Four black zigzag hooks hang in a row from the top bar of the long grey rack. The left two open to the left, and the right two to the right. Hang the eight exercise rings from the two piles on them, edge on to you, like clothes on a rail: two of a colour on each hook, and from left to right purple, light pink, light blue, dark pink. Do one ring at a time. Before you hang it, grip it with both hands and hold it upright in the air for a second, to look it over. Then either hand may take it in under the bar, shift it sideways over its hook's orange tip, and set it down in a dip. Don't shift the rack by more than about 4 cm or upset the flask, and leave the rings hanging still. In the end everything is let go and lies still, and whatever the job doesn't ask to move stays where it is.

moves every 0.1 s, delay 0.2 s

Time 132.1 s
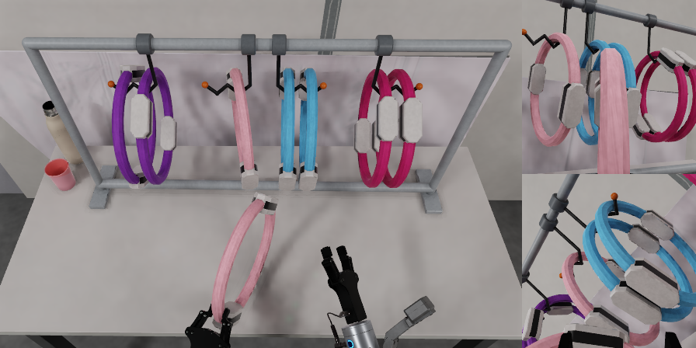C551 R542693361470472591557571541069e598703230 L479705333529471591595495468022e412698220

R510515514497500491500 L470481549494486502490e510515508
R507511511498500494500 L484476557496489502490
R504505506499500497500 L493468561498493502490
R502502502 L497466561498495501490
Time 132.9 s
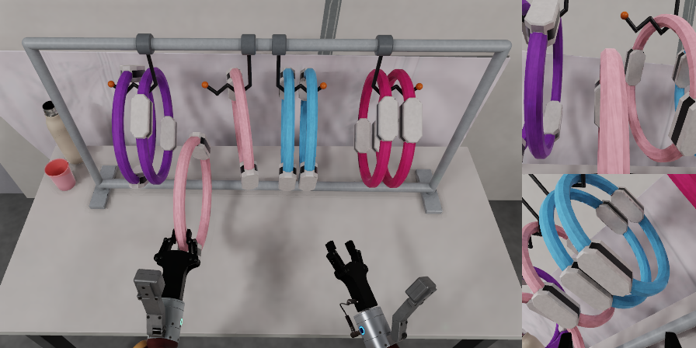C551 R546701367467481592567564537069e602703235 L463690375504491600600496495022e420710243

L499453554495498502490
L499452554494498502490
L499456545495498502490
L498461537495498502490
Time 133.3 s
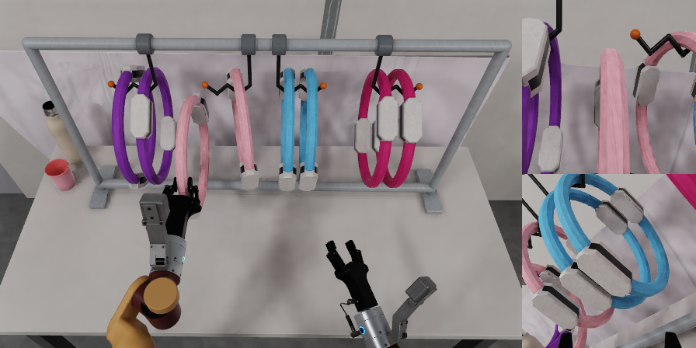C551 R546701367467481592567564537069e602703235 L463675397503502600600498497022e426712268

L498473526496499502490
L498478518498499501490
L498490509e510496513
L499496503e507500505
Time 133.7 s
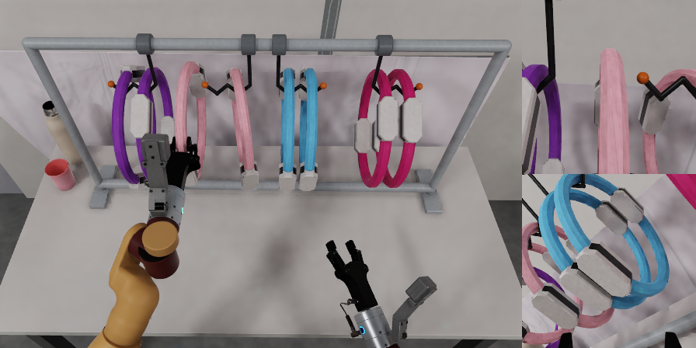C551 R546701367467481592567564537069e602703235 L463663408501508600600500499022e432708286

hold
hold
hold
hold
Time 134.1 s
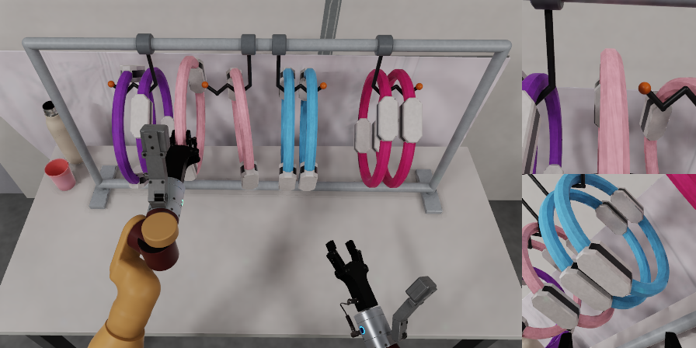C551 R546701367467481592567564537069e602703235 L463662409501509600600500499022e435708289

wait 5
L510498501
L521497502
L536497500
L542499499
L534508499
L521516499
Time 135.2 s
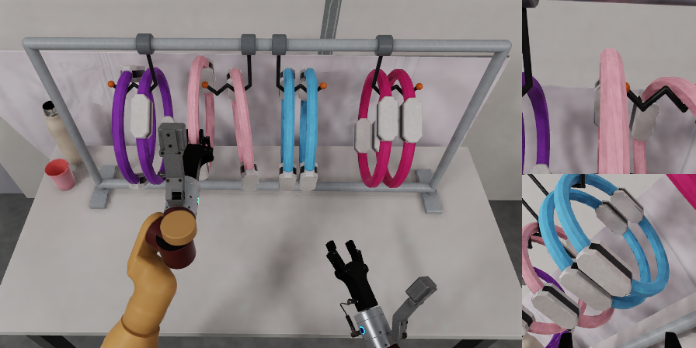C551 R546701367467481592567564537069e602703235 L474662409500509600600500500022e440708291

L508520500
L505519500
L501512500
L500509500
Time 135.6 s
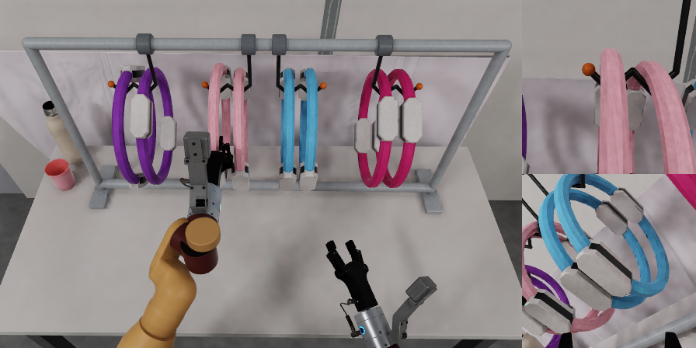C551 R546701367467481592567564537069e602703235 L479668410501509600600500499022e443709290

L500504500
hold
hold
hold
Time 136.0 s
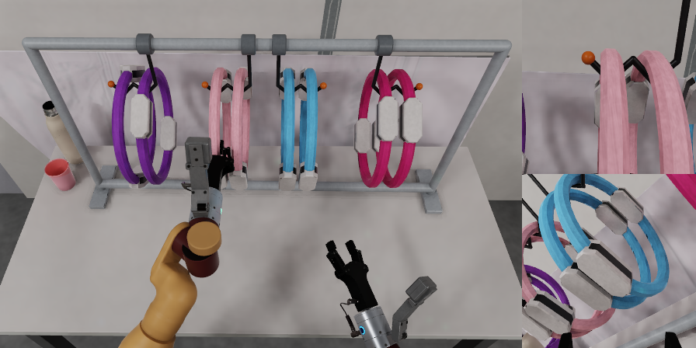C551 R546701367467481592567564537069e602703235 L479670410501509600600500499022e442710289

hold
hold
L501501500500500500515
L501501500500500500515
L500501500500500500512
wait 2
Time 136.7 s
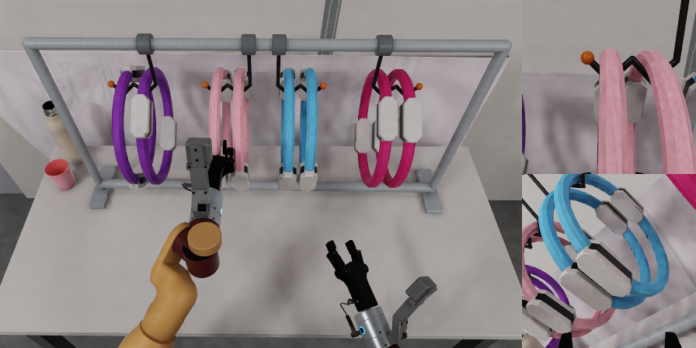C551 R546701367467481592567564537069e602703235 L480671410501508600600500499035e442710289

hold
hold
L500499490
L499498480
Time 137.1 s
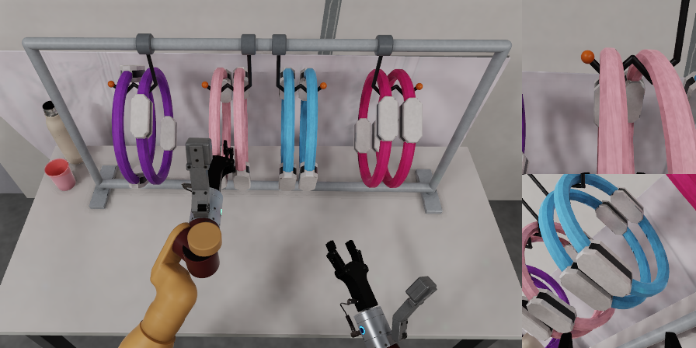C551 R546701367467481592567564537069e602703235 L479671410501508600600500499035e442711288

L499497469
L498497463
L498497467500501500535
L499497474500501500535
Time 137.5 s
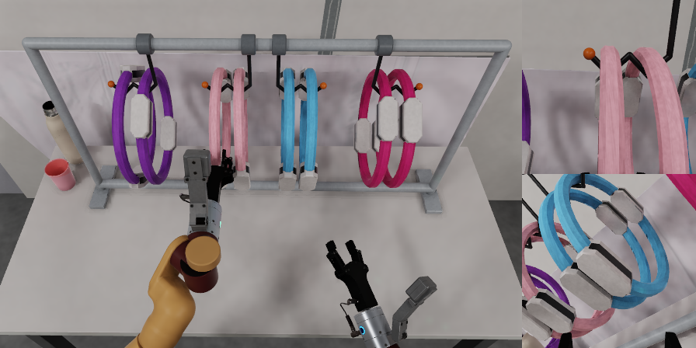C551 R546701367467481592567564537069e602703235 L479670399500508600600500500035e441713283

L499498487500500500523
L500500496500500499506
hold
hold
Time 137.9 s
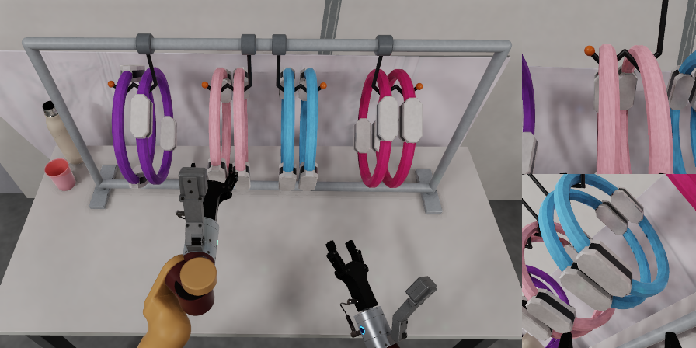C551 R546701367467481592567564537069e602703235 L479669392501508600600500499069e440715278

hold
hold
hold
hold
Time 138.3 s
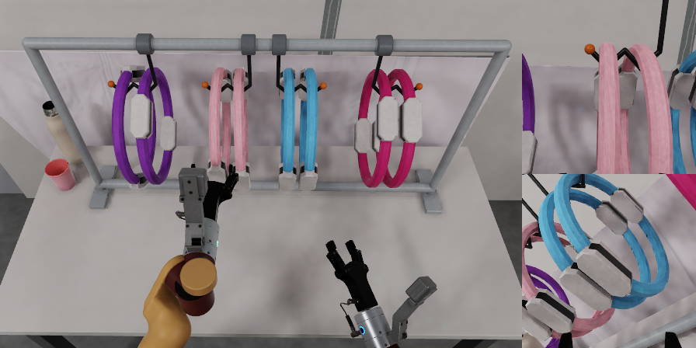C551 R546701367467481592567564537069e602703235 L479669392501508600600500499069e440715278

hold
hold
hold
hold
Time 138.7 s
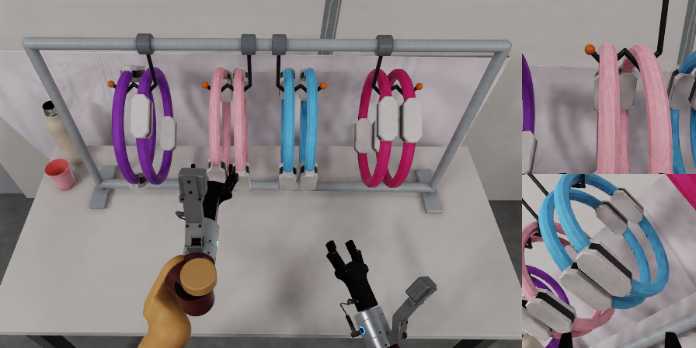C551 R546701367467481592567564537069e602703235 L479669392501508600600500499069e440715278

hold
hold
hold
hold
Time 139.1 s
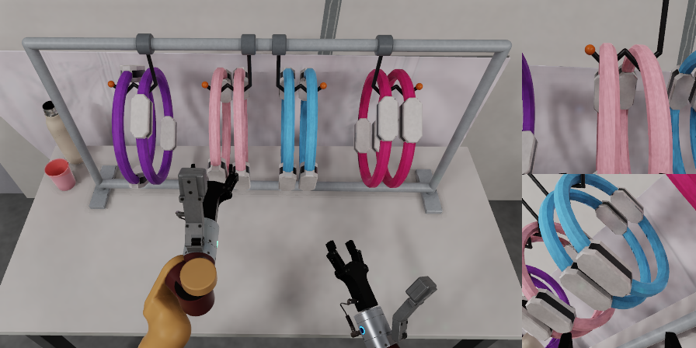C551 R546701367467481592567564537069e602703235 L479669392501508600600500499069e440715278

done
